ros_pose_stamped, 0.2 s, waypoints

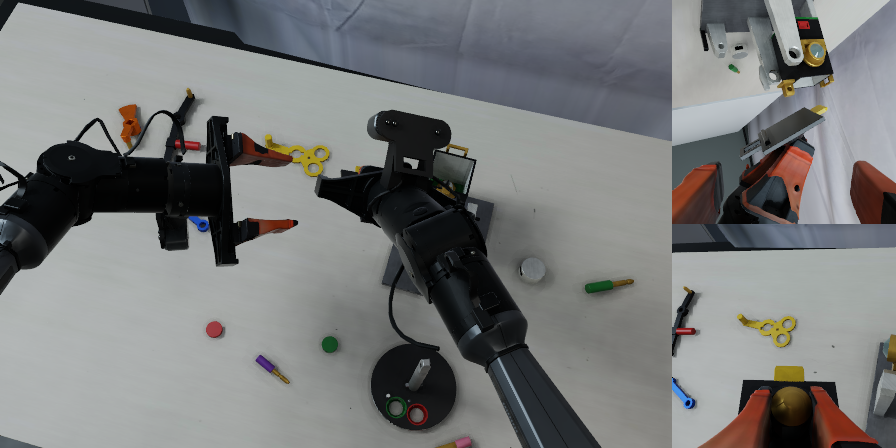R 436 16 232, 62 38 -69, 22 -92 -31, 20. L 387 114 243, 41 -80 -44, 91 33 25, 68. Camera 68 -32 895, 41 10 -91, 25 -97 0
right_pose: {position: {x: 0.4362, y: 0.0160, z: 0.2320}, orientation: {x: -0.918, y: -0.047, z: -0.345, w: 0.188}}
right_gripper: {position: 0.0195}
left_pose: {position: {x: 0.3868, y: 0.1144, z: 0.2434}, orientation: {x: 0.539, y: 0.655, z: -0.210, w: 0.485}}
left_gripper: {position: 0.0682}

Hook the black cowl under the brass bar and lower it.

right_pose: {position: {x: 0.4618, y: -0.0128, z: 0.2221}, orientation: {x: -0.931, y: -0.022, z: -0.342, w: 0.123}}
right_gripper: {position: 0.0000}
left_pose: {position: {x: 0.4133, y: 0.1243, z: 0.2050}, orientation: {x: 0.532, y: 0.664, z: -0.206, w: 0.483}}
left_gripper: {position: 0.0690}
